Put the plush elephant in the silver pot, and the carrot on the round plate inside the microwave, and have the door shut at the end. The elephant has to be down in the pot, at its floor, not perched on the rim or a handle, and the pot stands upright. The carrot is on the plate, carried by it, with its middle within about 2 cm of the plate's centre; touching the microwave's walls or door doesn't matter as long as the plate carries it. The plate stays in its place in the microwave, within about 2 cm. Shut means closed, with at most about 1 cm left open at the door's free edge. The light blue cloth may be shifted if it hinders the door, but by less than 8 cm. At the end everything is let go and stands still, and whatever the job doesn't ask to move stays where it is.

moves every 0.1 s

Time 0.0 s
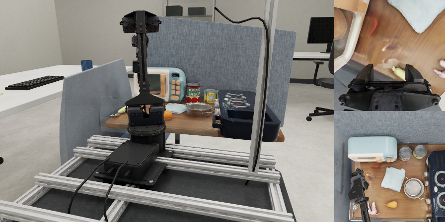C517 R471550499493599507521509403053

R505496489505501500500
R509494480509503500500
R515490475511505500500
R522488476512507499500
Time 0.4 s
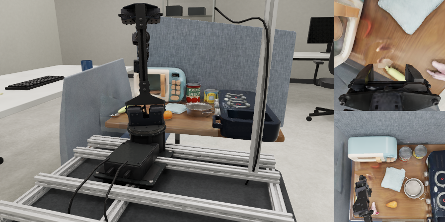C517 R475547491493598519517520403053

R521491480509506499500
R522492481509506499500
R525492479510508499500
R526492477510509498500
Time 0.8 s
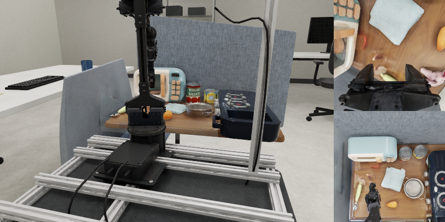C517 R484544482496595532507533406053

R525491477510509497500
R524493476510509498500
R525493475510509498500
R523494473510510497500
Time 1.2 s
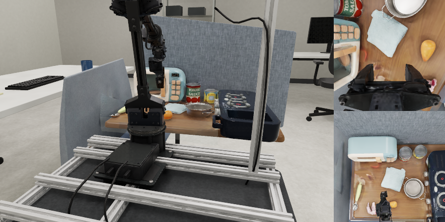C517 R493541471504589545497545411053

R520493472511510497500
R518494473510508497500
R515495471510508496500
R511496468511509496500
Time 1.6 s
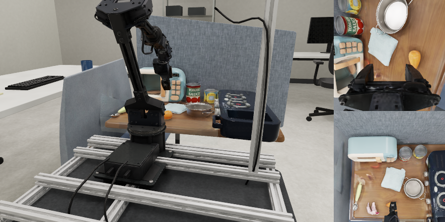C517 R499540459513582556490557419053

R508496473510507497500
R505496475509506496500
R502497476509505496500
R501496480508503496500
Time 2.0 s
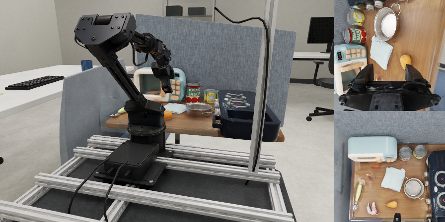C517 R500539448521573564488567427053

R499497484507502497500
R497498486506501498500
R497499487504501498500
R498498490503501498500
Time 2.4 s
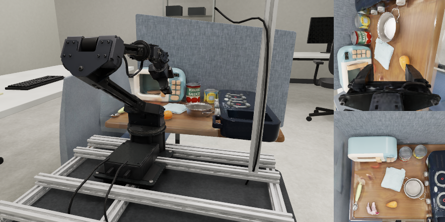C517 R500538443525566570489574434053

R498499493
R498499494502500499500
R498500494
R498500493501500499500
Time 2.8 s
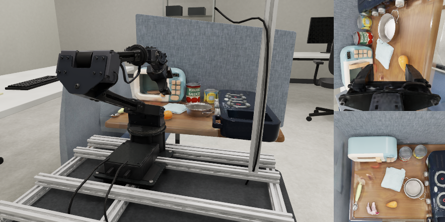C517 R499538440526564572490576436053

R498500493502500499500
R498499495
R499499498
hold
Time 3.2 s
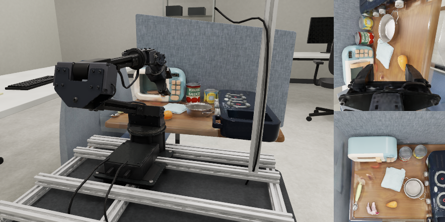C517 R498538438527562574491578438053

hold
hold
R500494509498500501500
R499488518497499502500
R494480534494496504500
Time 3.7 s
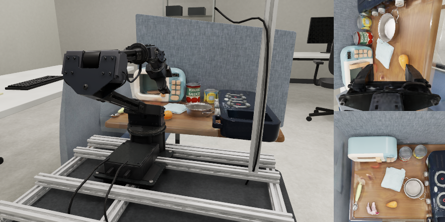C517 R498536442526565571488575435053

R492473544492497504500
R486476541492496504500
R481482532493496503500
R481484526494497503500
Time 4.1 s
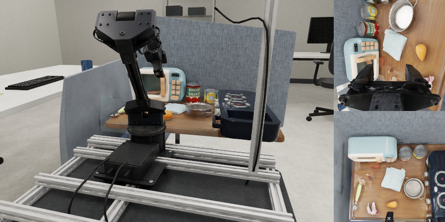C517 R493526456519573566487569428053

R476486523494497503500
R472488520494498503500
R468487520495497502500
R480492513497497501500
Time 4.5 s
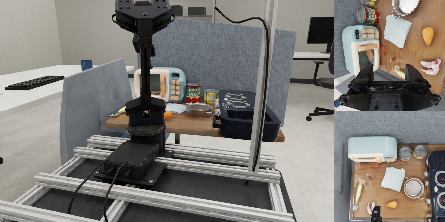C517 R483521463514578561486563423053

R478493510496497501500
R472492510495498502500
R464489513495496503500
R463491507494497503500
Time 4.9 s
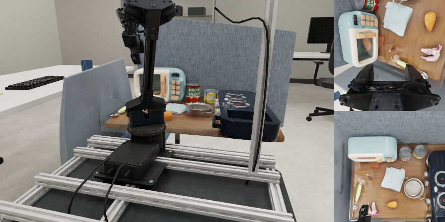C517 R473518466510582556486557419053

R462492503494497503500
R461494501494496502500
R462495497495497502500
R461496493495497503500
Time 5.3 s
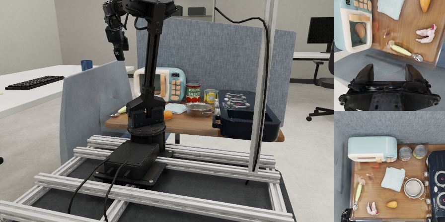C517 R458515466505587550487550414053

R462496491494497503500
R475498495496498502500
R475499492496498501500
R469499486494498502500
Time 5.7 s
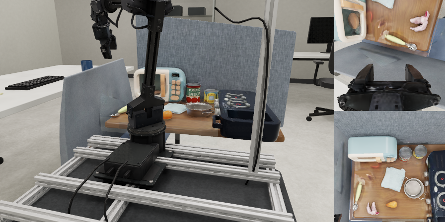C517 R448514463503589545488545411053

R462499484494496503500
R476500490496497502500
R478500487496497502500
R472500481494498503500
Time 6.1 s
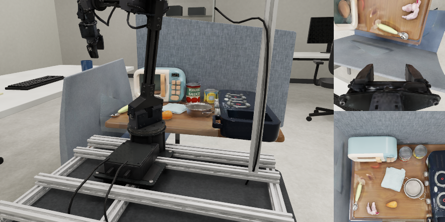C517 R438513457499592540490540409053

R465500476493496503500
R477501485495498502500
R480501483496498502500
R476500476494498502500
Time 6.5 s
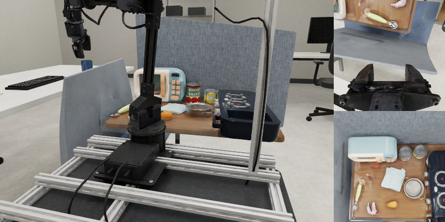C517 R429513450495594534491534406053

R470501471493496502500
R480502482495497502500
R483501480496497502500
R480500473494498502500
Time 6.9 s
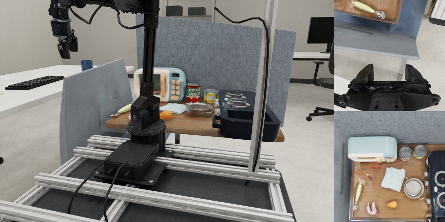C517 R421513441491596528494527404053

R476501466493496502500
R484501479495497501500
R486501477495497501500
R485501470494498501500
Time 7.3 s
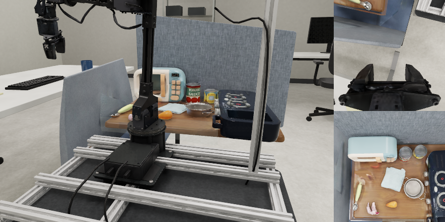C517 R415513432488597521496521402053

R482501463493496502500
R487501476496497501500
R490500476496497501500
R489500468494497501500
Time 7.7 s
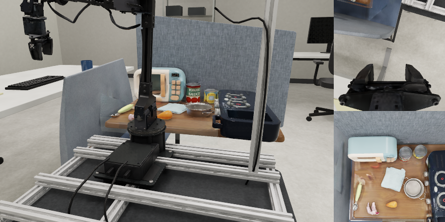C517 R411513421486598515499515401053

R488501461493496502500
R491501474495497501500
R493501475495497501500
R494500473495498501500
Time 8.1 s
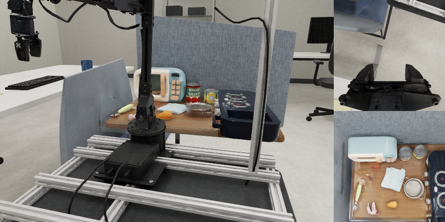C517 R408513410483598508503508400053

R494500470495497501500
R495500476496498501500
R495500481496498501500
R496500488497499500500
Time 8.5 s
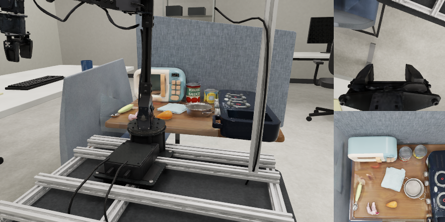C517 R407513402482598503505504400053

R496500489
R497501488498499500500
R497501488498498501500
R497501489
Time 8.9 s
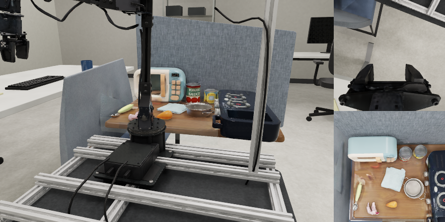C517 R406513399482598502506503400053

R497500489497499500500
R497500489497499500500
R497501491
R497501493
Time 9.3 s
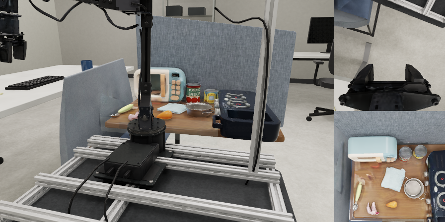C517 R406513396482598500507501400053

R497500496
R497500497
R497500496
R498500497
R498501497
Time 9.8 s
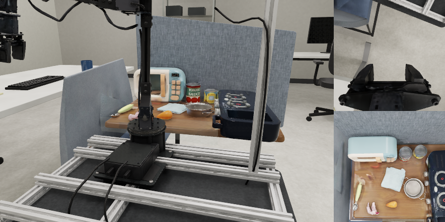C517 R406513396482598500507501400053

R498501498
hold
hold
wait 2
R502500511499503500500
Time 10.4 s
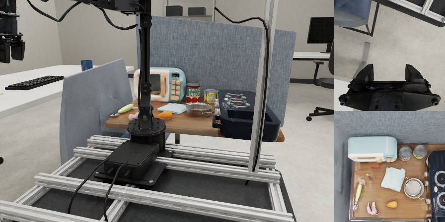C517 R405513395482598499507500400053

R505501523498506499500
R507500532498508499500
R508500539499510499500
R510502539498510499500
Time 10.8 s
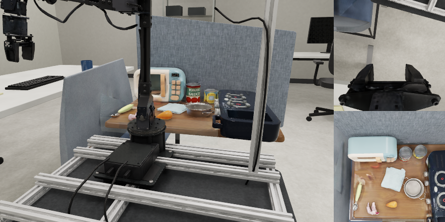C517 R406514407483598498495497400053

R508501527499507499500
R510500527499507499500
R513501532498508498500
R516501538498511498500
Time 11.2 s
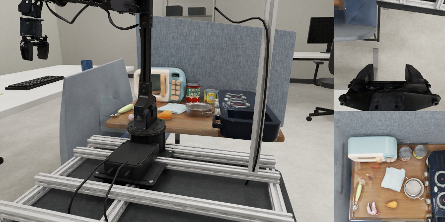C517 R410514419484599497484495401053

R512500526499508499500
R513500524498507499500
R517501529497508499500
R521501536498511498500
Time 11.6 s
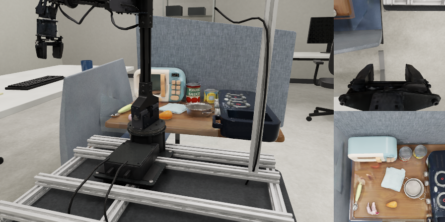C517 R415514430484599497472492404053

R516501524499507498500
R517502522498507499500
R521503526497509499500
R526504531497511498500
